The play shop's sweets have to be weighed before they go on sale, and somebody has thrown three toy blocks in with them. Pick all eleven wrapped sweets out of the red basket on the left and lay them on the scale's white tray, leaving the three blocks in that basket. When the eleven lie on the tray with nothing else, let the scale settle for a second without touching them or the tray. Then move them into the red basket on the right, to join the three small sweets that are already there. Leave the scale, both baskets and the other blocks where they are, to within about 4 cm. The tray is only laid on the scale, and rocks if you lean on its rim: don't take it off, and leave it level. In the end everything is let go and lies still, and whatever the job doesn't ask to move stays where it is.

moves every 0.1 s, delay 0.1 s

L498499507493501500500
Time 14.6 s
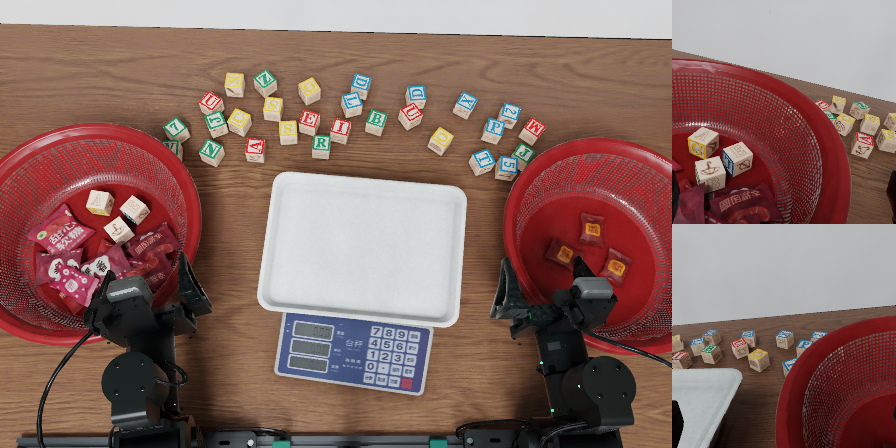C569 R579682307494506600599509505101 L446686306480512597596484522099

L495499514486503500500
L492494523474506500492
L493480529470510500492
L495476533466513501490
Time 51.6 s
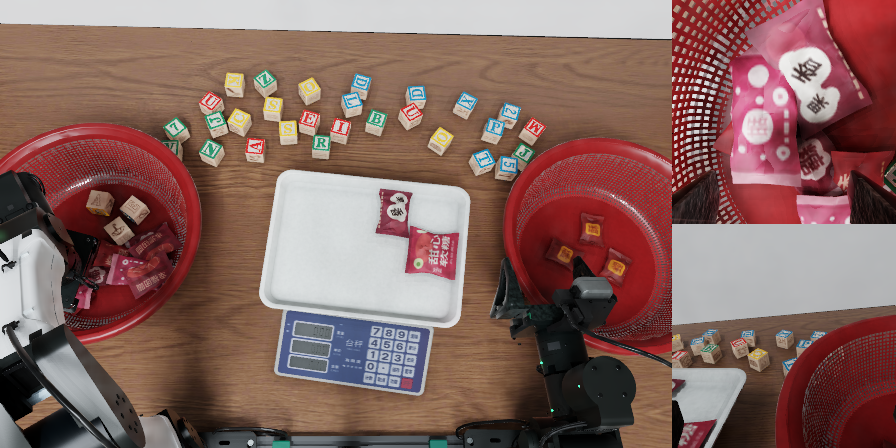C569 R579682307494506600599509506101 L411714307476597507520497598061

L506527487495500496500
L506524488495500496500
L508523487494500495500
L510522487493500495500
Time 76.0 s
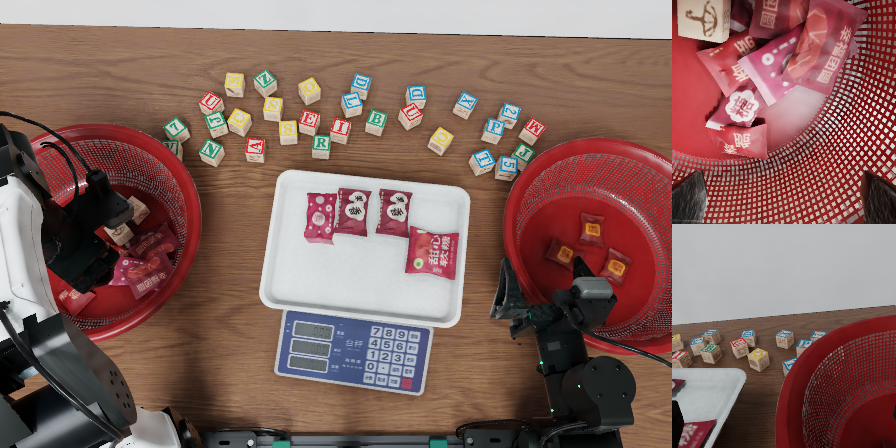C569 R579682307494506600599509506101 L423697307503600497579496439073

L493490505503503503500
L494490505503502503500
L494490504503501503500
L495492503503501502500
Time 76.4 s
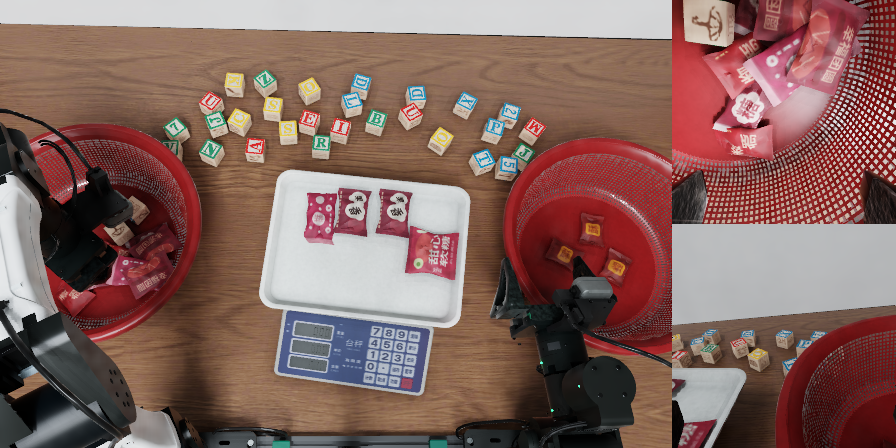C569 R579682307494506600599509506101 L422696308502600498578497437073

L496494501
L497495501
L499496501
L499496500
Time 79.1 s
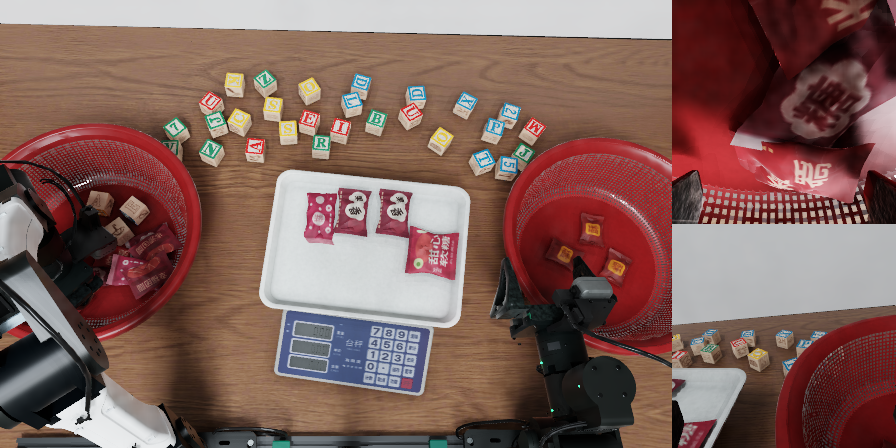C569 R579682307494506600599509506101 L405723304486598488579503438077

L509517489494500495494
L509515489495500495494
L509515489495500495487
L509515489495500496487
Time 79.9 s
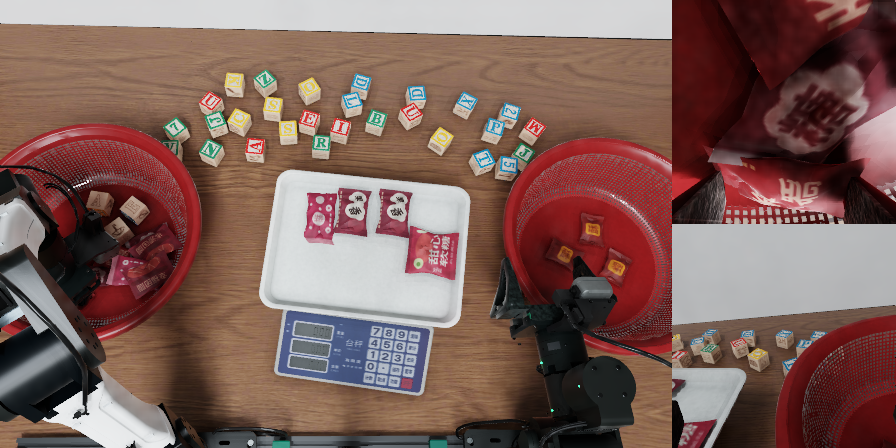C569 R579682307494506600599509506101 L406726303488598485579500438055

L506508495498500497487
L506508495498500497487
L507508494497500497494
L507508494498500497494
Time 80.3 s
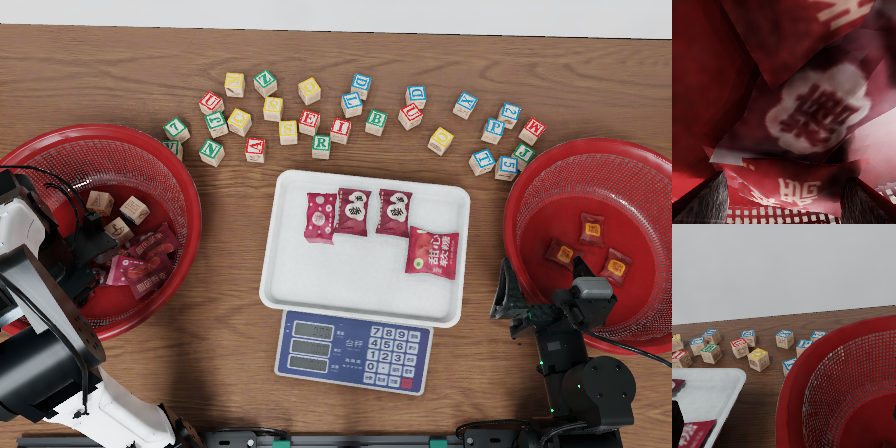C569 R579682307494506600599509506101 L405726303488598485579501438053

L506508494498500497494
L507508494497500497504
L507508494497500497500
L506508494498500497500
L506508495498500497500
L507508494498500497500
L507508494497500497500
L507508494497500497500
L506508494498500497500
L501498499500500500508
L497488503502500503500
L493472507507500507500
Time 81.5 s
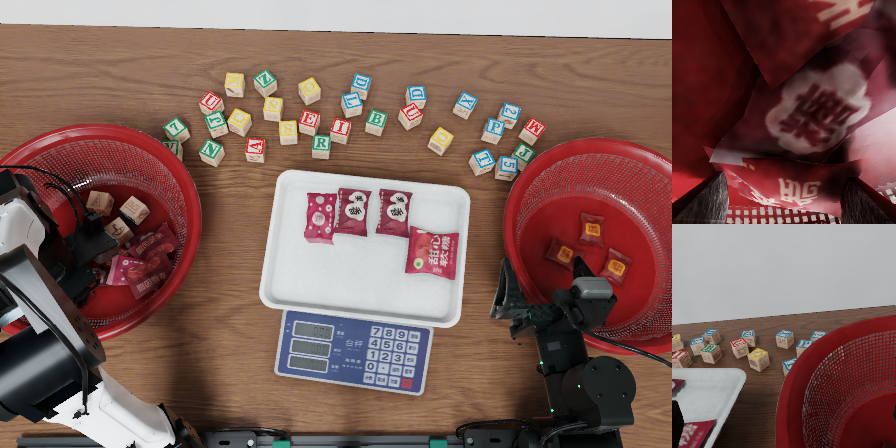C569 R579682307494506600599509506101 L405726303488598485579501438054

L490456511512500511500
L494434515512489510500
L500419518511477506500
L504420526512463504500
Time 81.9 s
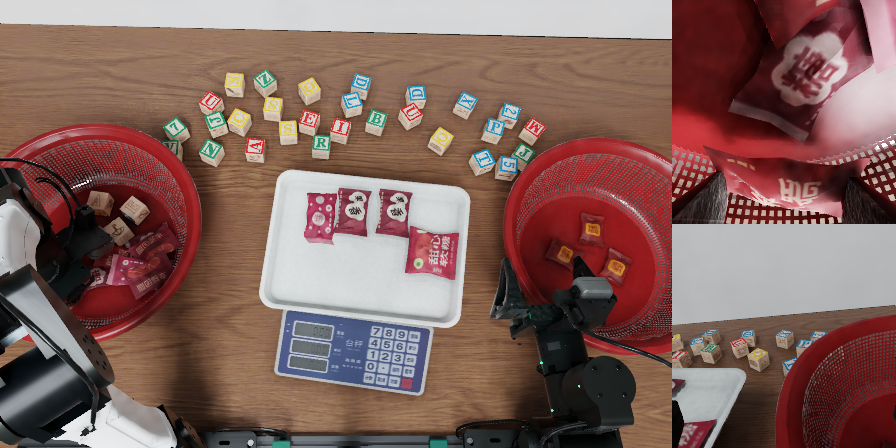C569 R579682307494506600599509506101 L406716303486598487581504442054

L509423534515454505500
L521435536516448504500
L529445537516444502500
L538459538515442500500
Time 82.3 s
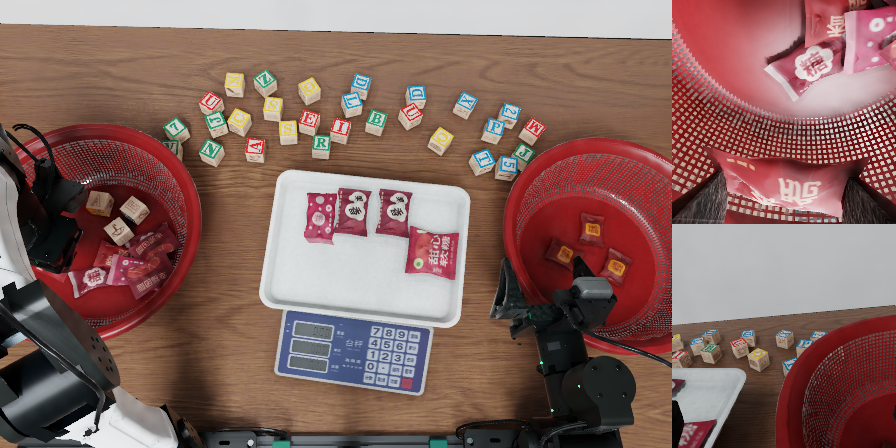C569 R579682307494506600599509506101 L410695309489599488597508479054

L544468538514440498500
L548476537512444497500
L549479535511448497500
L538483528510460498500
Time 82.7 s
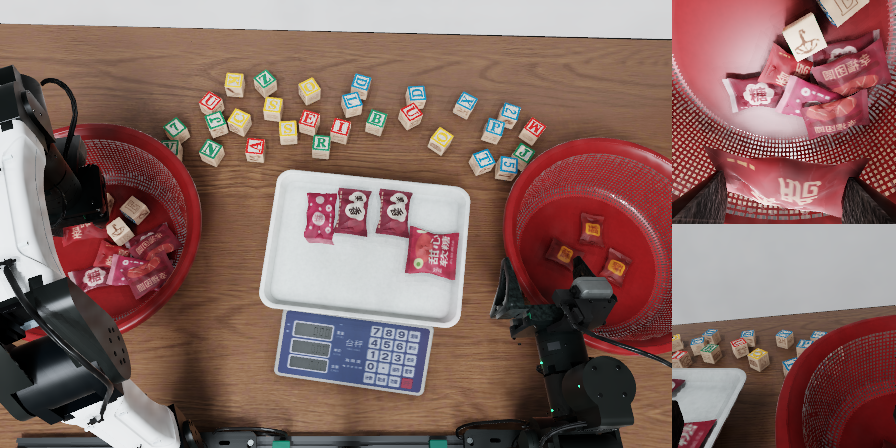C569 R579682307494506600599509506101 L424688319496600493595506530054

L528484521508470498500
L514486514506481499500
L506486510505488500500
L504487507505494501500
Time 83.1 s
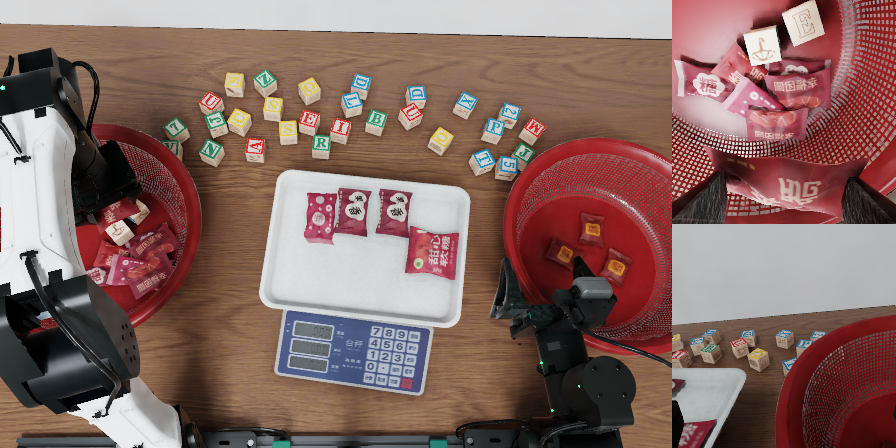C569 R579682307494506600599509506101 L432687324500600496584503555054

L503487507505496501500
L503487507505498501500
L503487507505499501500
L502489505504499501500
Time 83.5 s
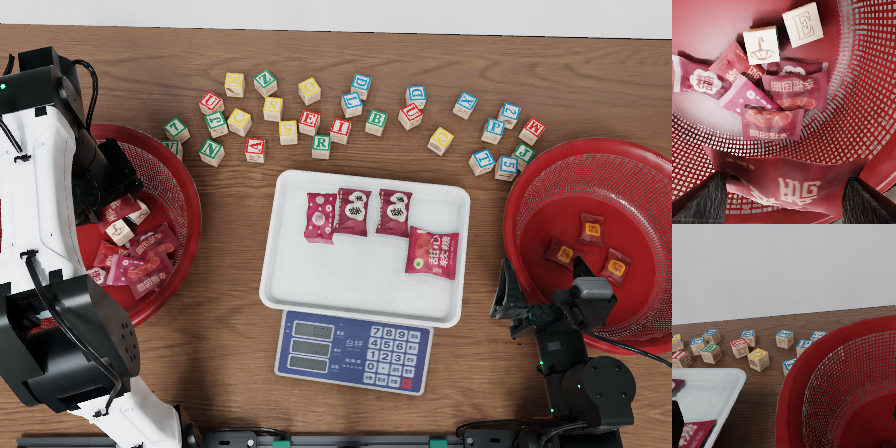C569 R579682307494506600599509506101 L433686325500600497581502558054

L501491502
L500494500
L500495500
L500495500
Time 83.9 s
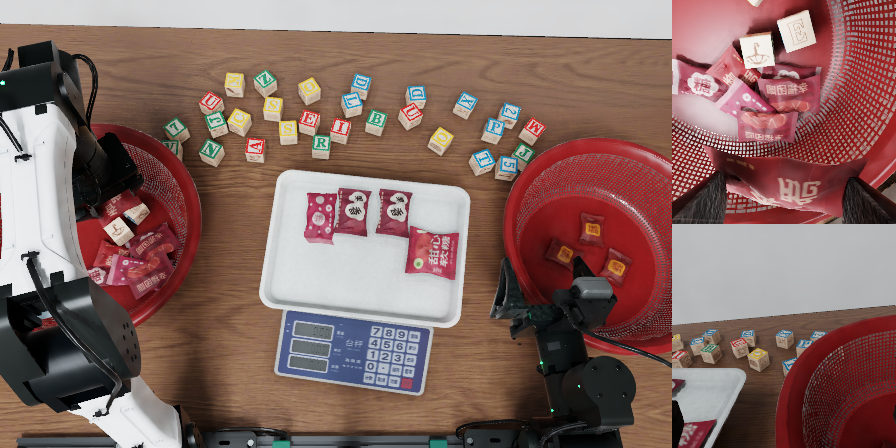C569 R579682307494506600599509506101 L433685326500600498581501559054

L500496500
L500496500
L500497499
hold
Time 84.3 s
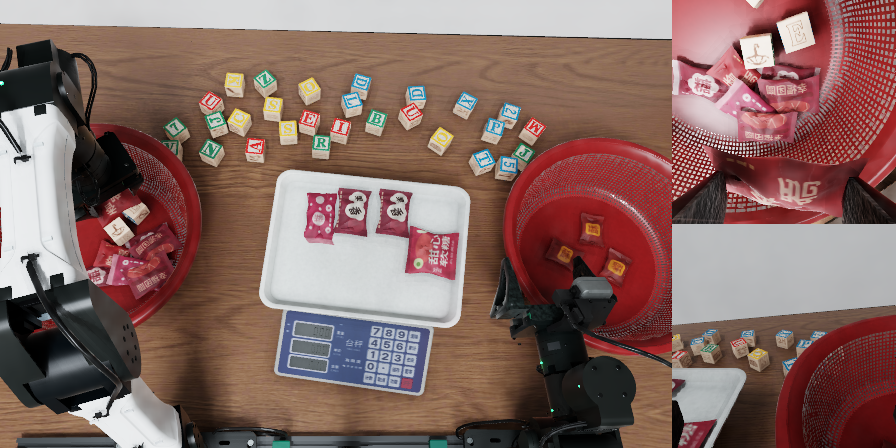C569 R579682307494506600599509506101 L433684326499600499581501559054

hold
hold
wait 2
L508501499499504500500
L517501498499507500500
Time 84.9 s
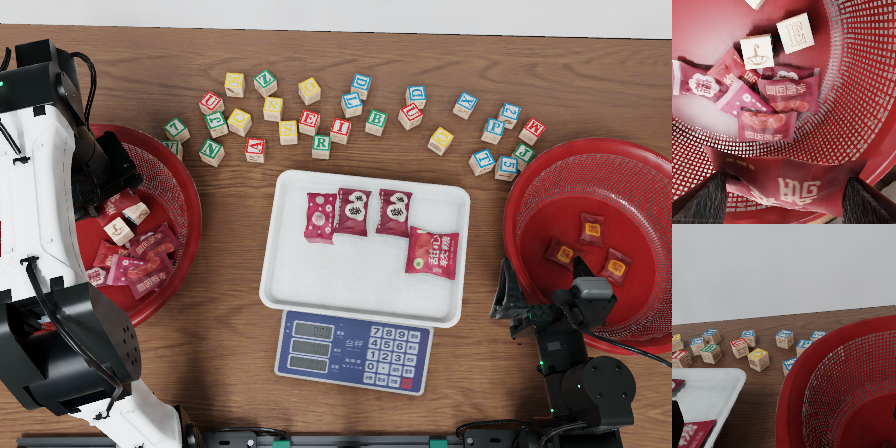C569 R579682307494506600599509506101 L433683326499600500581501559054

L538502496498519500500
L554503492497529500508
L564507488495539500500
L565509487494544500500
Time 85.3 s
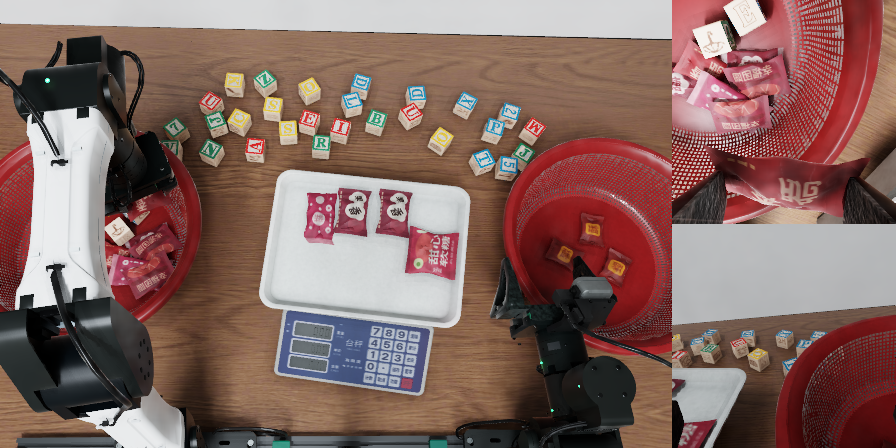C569 R579682307494506600599509506101 L447682326499600501592501540055

L560510487493546501500
L557509487493547501500
L554510488493548502500
L552510492494549503500
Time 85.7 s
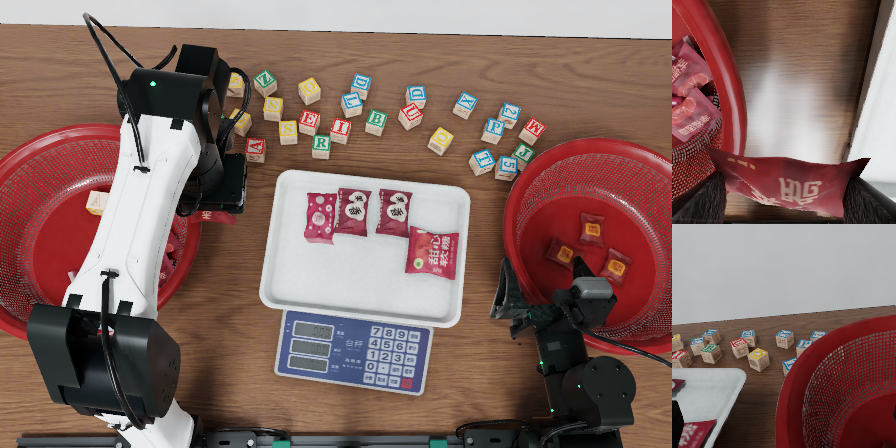C569 R579682307494506600599509506101 L470682323499600497600501492055

L552510496494549504500
L551511498495549505500
L550512499495550506500
L550512499496550506500
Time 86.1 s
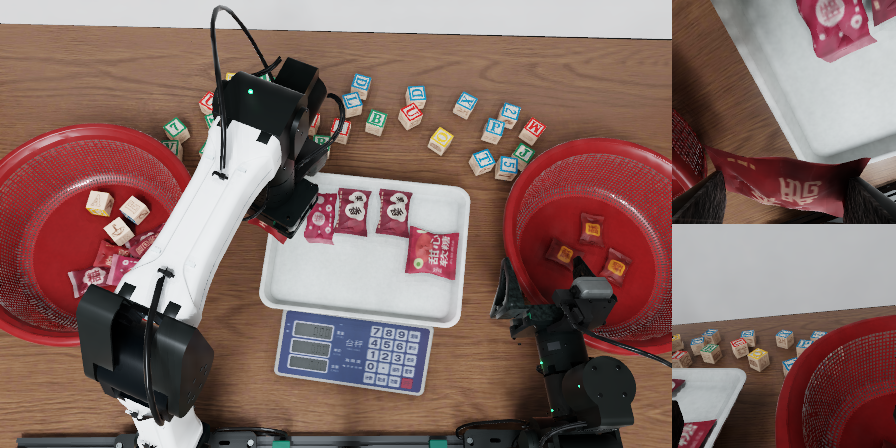C569 R579682307494506600599509506101 L490682319496600495582501443055

L552512500499550506500
L554513500501550505500
L558517499501550506500
L561522500500550508500
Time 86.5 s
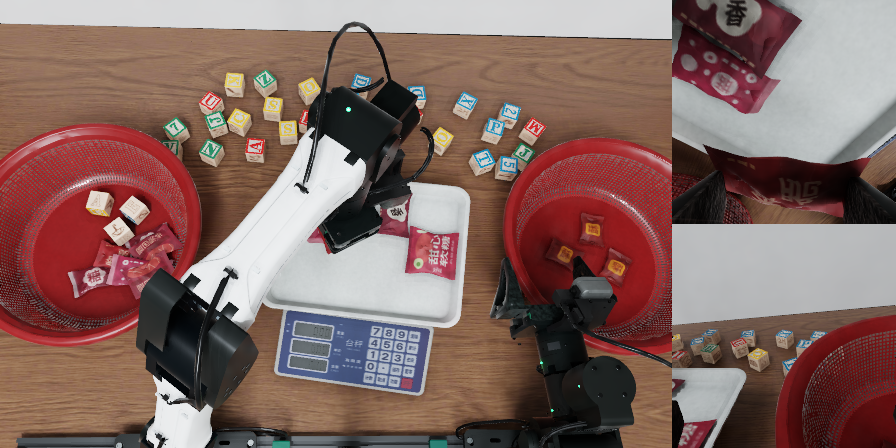C569 R579682307494506600599509506101 L510682317492600500542503410055

L552536501498544510500
L541547501496539511500
L521550504497525509500
L508549507499515507500
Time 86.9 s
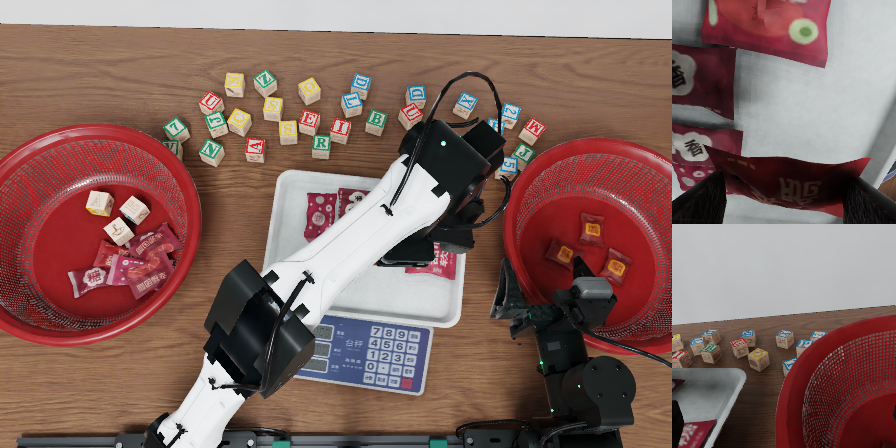C569 R579682307494506600599509506101 L528691315488599503498503400055

L497540506499507506500
L492534502498504507500
L493525502498503505500
L493521502498502505500
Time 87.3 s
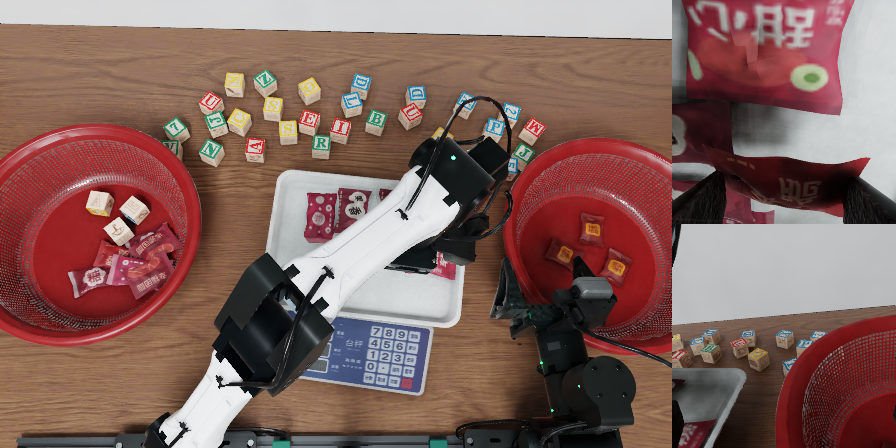C569 R579682307494506600599509506101 L530698316487599505490503401055

L494517502498501505514
L494515502499501504512
L494516502499501504507
L494516502499501505500
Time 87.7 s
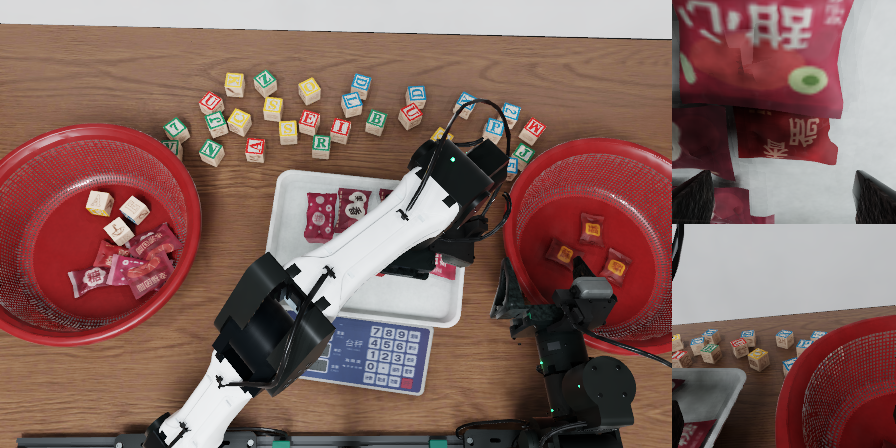C569 R579682307494506600599509506101 L530700316486599505489503401067

L495512501499500504500
L497510501499500503500
L497509501
L498506501
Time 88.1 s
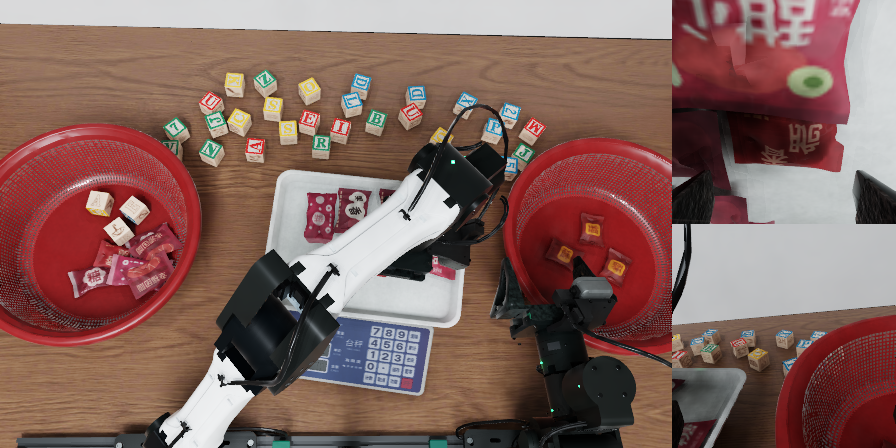C569 R579682307494506600599509506101 L529702316484599504488502401067

L499502501
hold
L500491501
L500482501
L488465500501496497500
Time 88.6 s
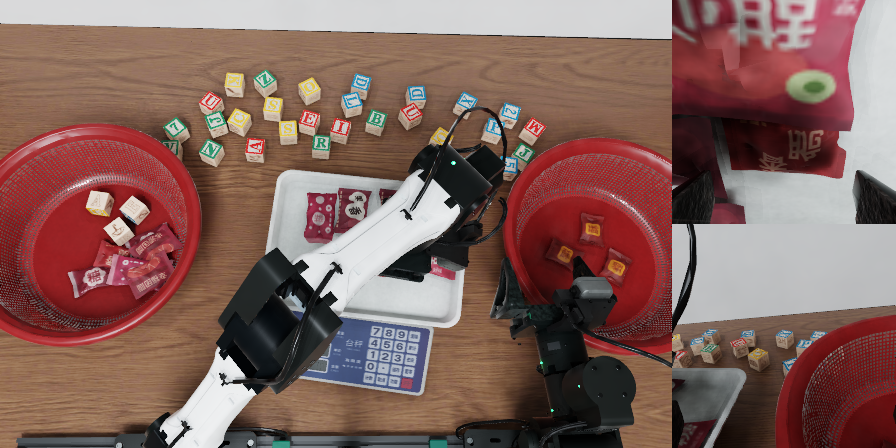C569 R579682307494506600599509506101 L529703316482598503488501401067

L475450499503493494500
L450453495504488490500
L432457489506485487500
L422472485506482485500
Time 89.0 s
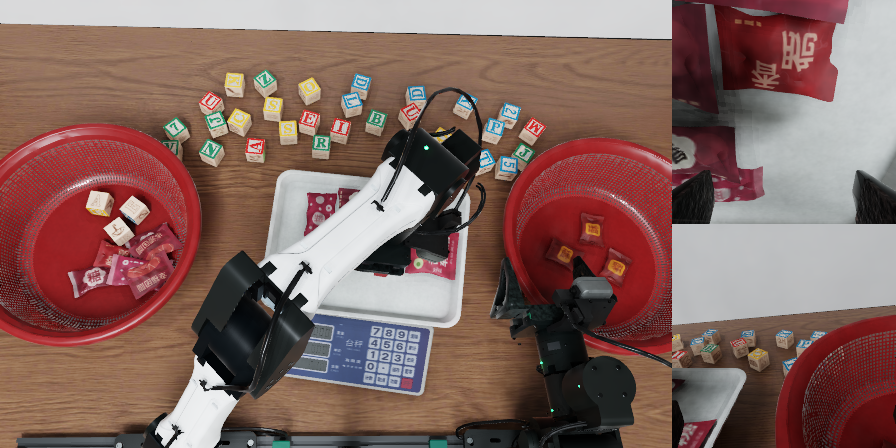C569 R579682307494506600599509506101 L517695315483598502497502400067

L422485483504482485500
L423494481502481484500
L426496481503482483500
L428496481504482483500
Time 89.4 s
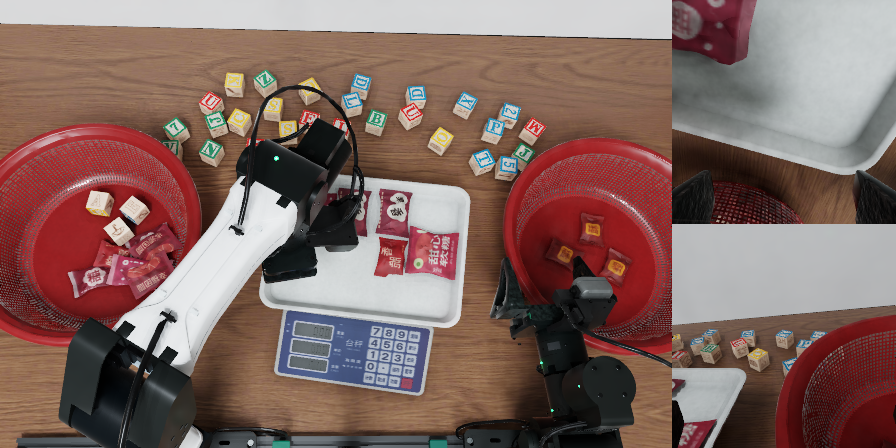C569 R579682307494506600599509506101 L487692311494600505522506403067

L430495482505483482500
L432497484505485482500
L433498486506487483500
L435500490506490484500
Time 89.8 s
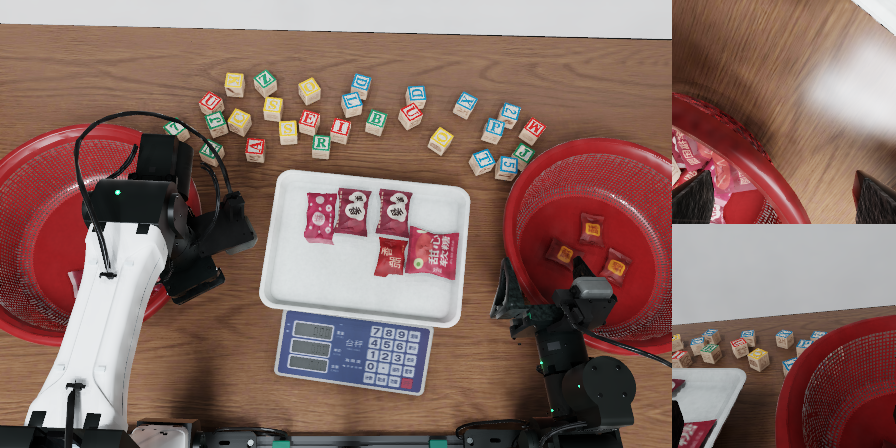C569 R579682307494506600599509506101 L458693306506599508550504414067

L437500494508492485500
L447501499508496487500
L456501504507499489500
L471496510509502493500
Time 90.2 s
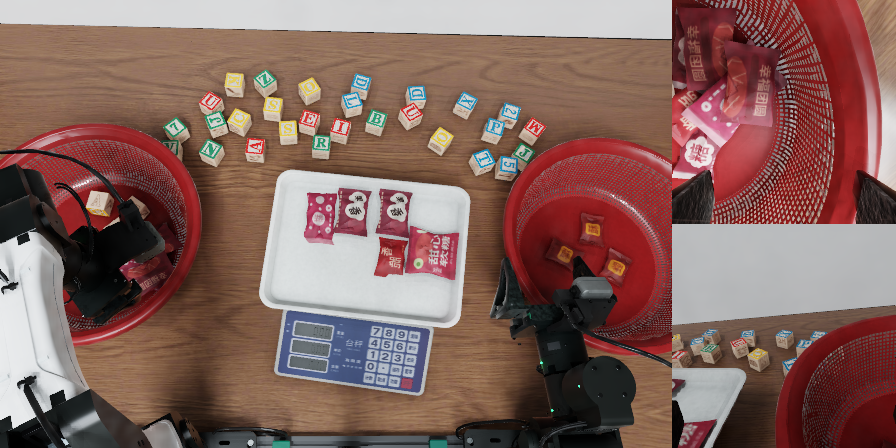C569 R579682307494506600599509506101 L434697300517598511565497424067

L480490512509502496500
L492488512509503498500
L498487512508502498500
L501488511507502498500
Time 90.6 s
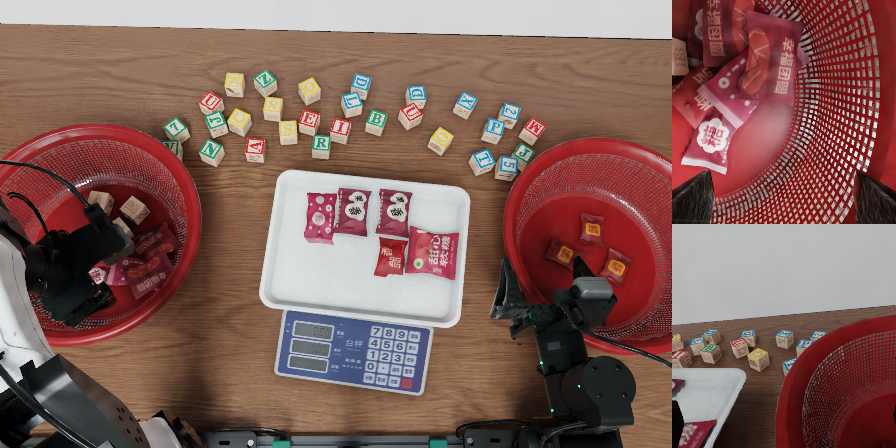C569 R579682307494506600599509506101 L427698301521597513565496424067

L501488511506501499500
L501488510506500499500
L501488510506500499500
L501490507505500499500
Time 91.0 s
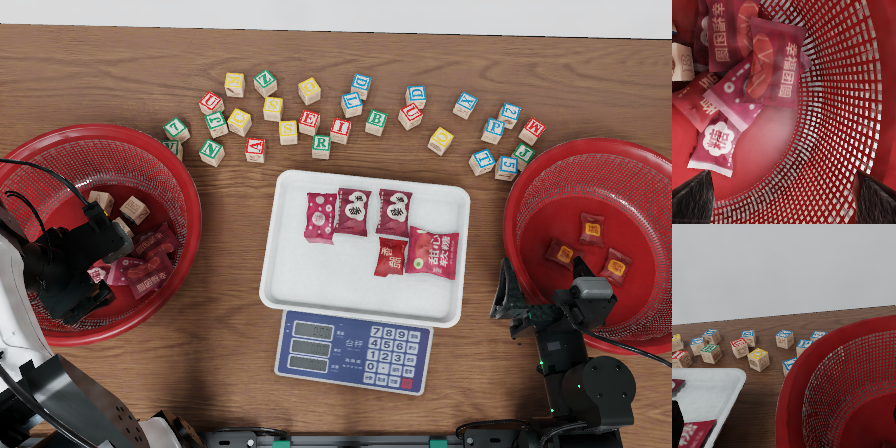C569 R579682307494506600599509506101 L427697302522597515564497423067

L501493504503500499500
L501496502
L500497501
hold
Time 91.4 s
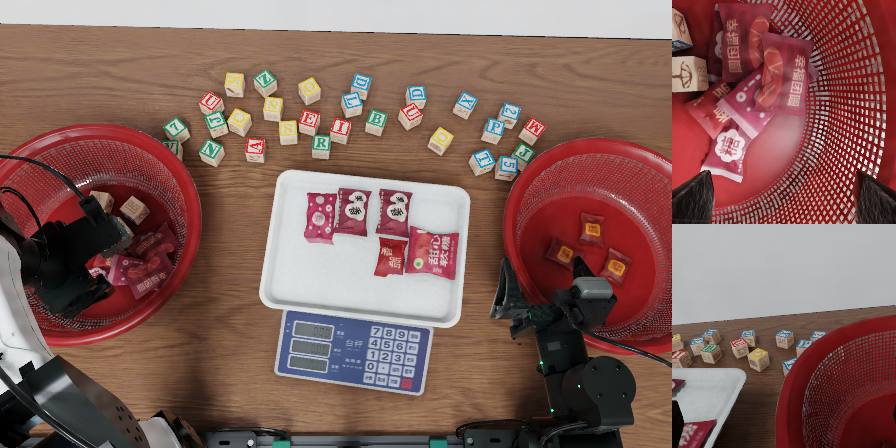C569 R579682307494506600599509506101 L427695304523596518564499423067

hold
hold
hold
L502504502496492501527
L504510505492483501527
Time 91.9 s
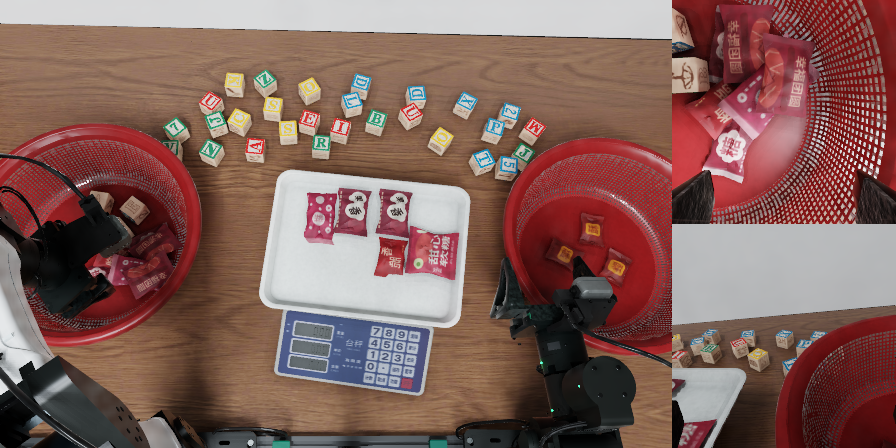C569 R579682307494506600599509506101 L427695304523596518565499424073

L506517506486471501514
L507523506480462501500
L507527504476456500500
L504529503474452501500
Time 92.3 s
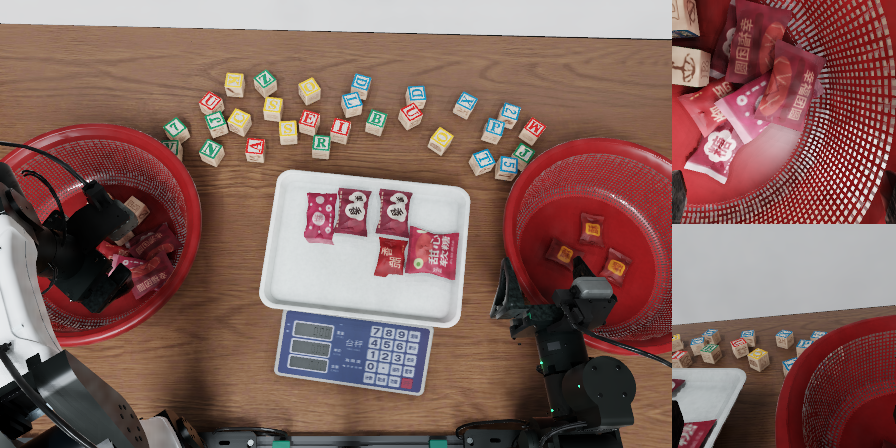C569 R579682307494506600599509506101 L430698306519597513581492442093

L502525505474451503500
L502522505474450504500
L503522504474451504500
L504523502474451504500
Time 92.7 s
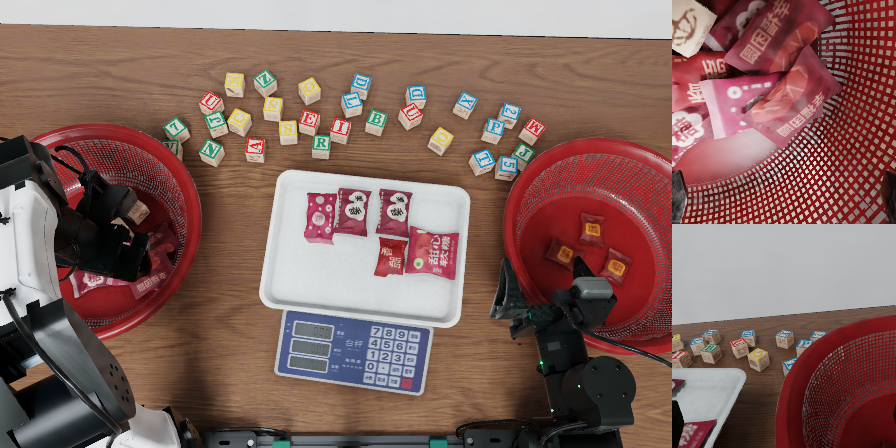C569 R579682307494506600599509506101 L432704310518598498597482486093

L504524502474451504500
L505524502474452504500
L507526500473452504500
L509528499473453504500
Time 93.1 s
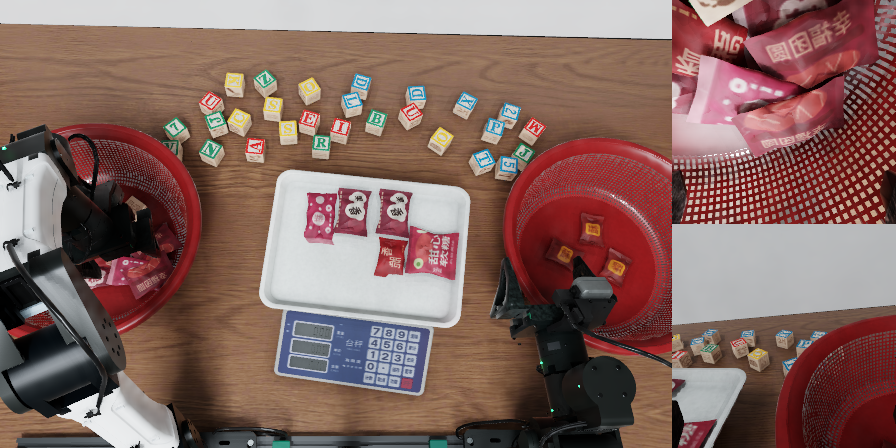C569 R579682307494506600599509506101 L433710312522596484592485535093

L512532495478462504500
L514535492483471503500
L514530490489482502500
L514528485490490500500
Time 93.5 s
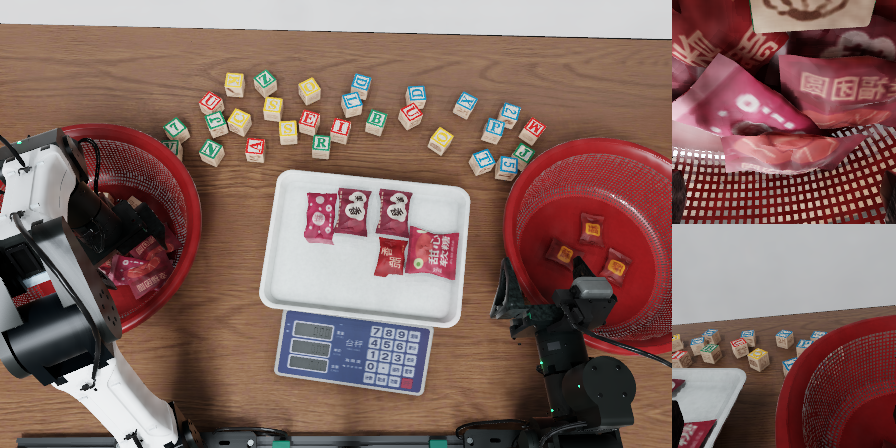C569 R579682307494506600599509506101 L435717313526594477574495567093

L512524484491495499500
L511523485492498499500
L508522487492500500500
L506521488491501500500
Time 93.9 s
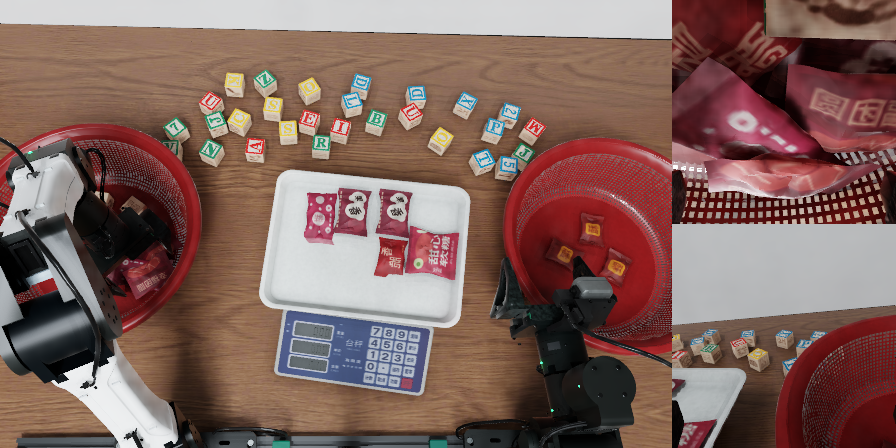C569 R579682307494506600599509506101 L437721311528593477569497572093

L505519488492501500500
L504516489493501501500
L504513490493501501494
L504513489493501501494
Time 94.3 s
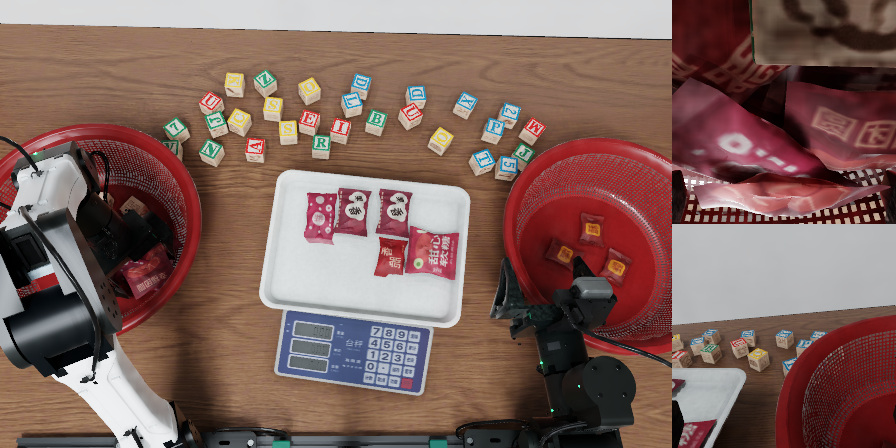C569 R579682307494506600599509506101 L437723311528593475569498572092

L504513490494501501487
L503512490494501501487
L503511489494500501487
L503510489494500500487
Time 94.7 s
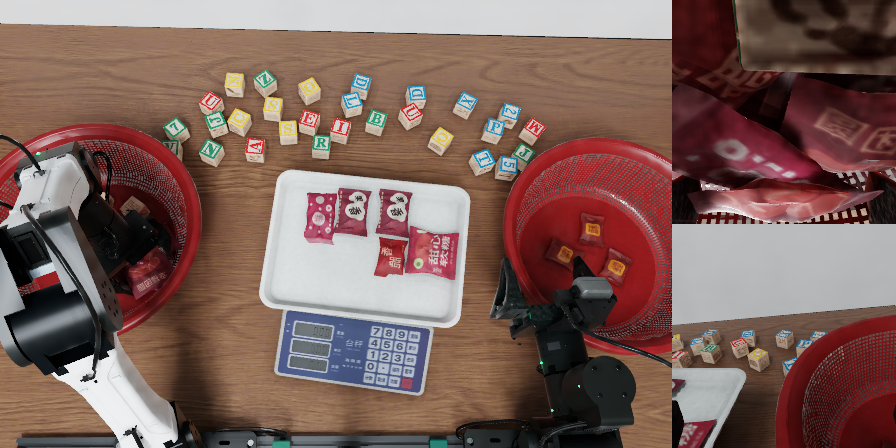C569 R579682307494506600599509506101 L437724311528593475569499572076

L504509490495500500487
L504509490495501499487
L504509490495501499487
L503509490495500499487
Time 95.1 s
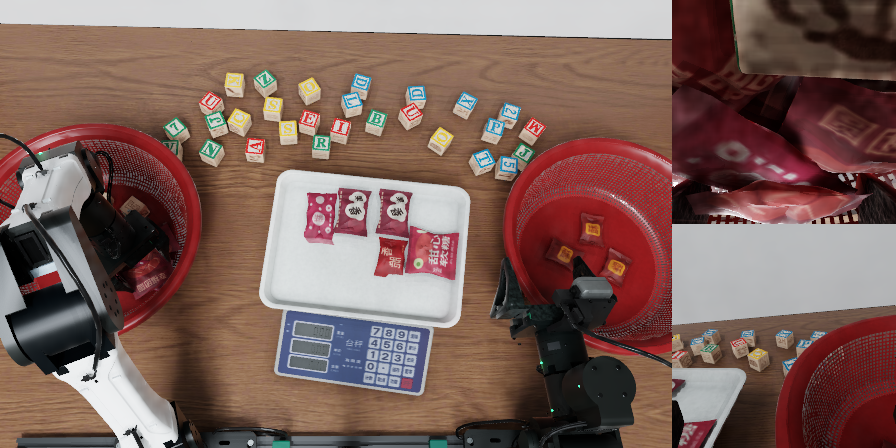C569 R579682307494506600599509506101 L437724311526593474569500572069

L504509490495500499494
L504509490495500498494
L504509490495500498494
L504509491495500499504
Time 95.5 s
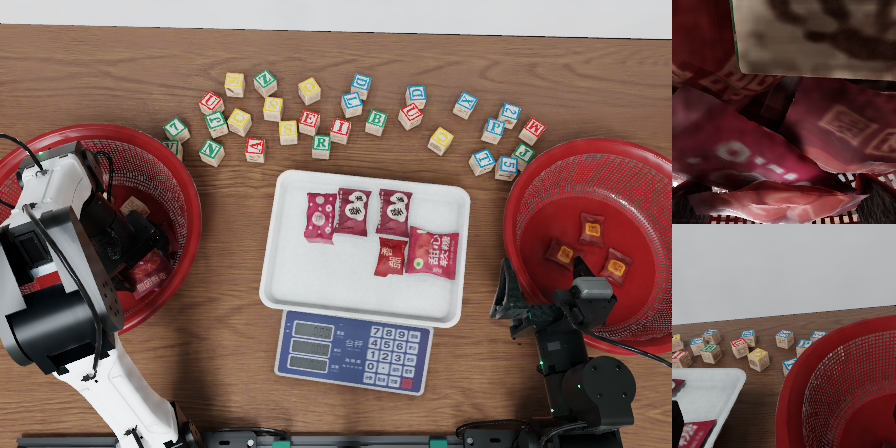C569 R579682307494506600599509506101 L437724311526593474569500572068

L504509491495500499500
L503509491495500499500
L503509491496500498500
L504509491496500498500
L504509490495500498500
L503509490495501498500
L503500495499500499508
L502491500502500499500
L501475505508500501500
L499459511515500503500
L493435513517508505500
